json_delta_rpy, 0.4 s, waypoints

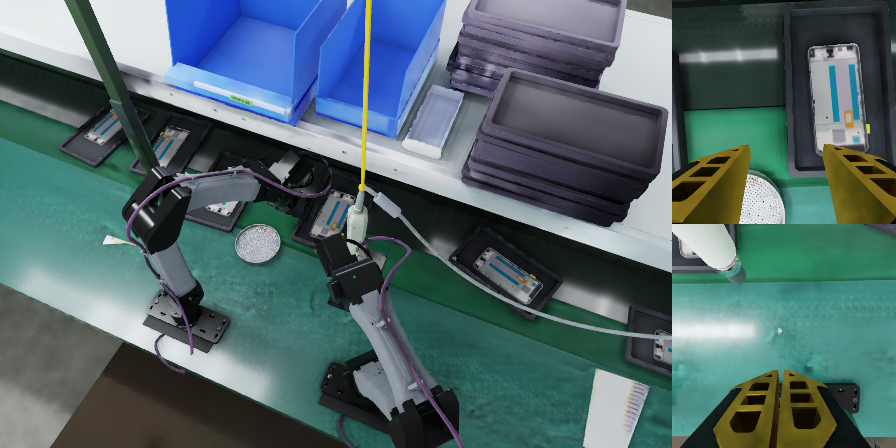R 127 -154 175, 37 0 -93, 1 -100 0, 0. L 349 106 88, 47 -1 -88, -4 -100 0, 59. Camera -320 -292 1152, 51 22 -83, 40 -92 0

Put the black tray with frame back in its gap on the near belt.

{"right": {"position": {"x": 0.1, "y": 0.0, "z": -0.1}, "rotation": {"roll": 0.1, "pitch": 0.1, "yaw": 0.0}, "grip": 0.01}, "left": {"position": {"x": 2.4, "y": 0.6, "z": 14.4}, "rotation": {"roll": -0.1, "pitch": -2.8, "yaw": 1.4}, "grip": 0.65}}
